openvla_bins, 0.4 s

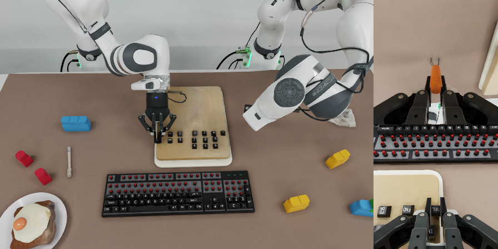R -100 51 983, 1 99 11, -100 1 -3, 16. L 258 -36 1002, 5 11 99, -99 -13 7, 14. Camera 876, 2 -59 -81

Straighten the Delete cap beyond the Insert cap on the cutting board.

128 128 128 128 128 128 33 126 149 136 128 128 128 0
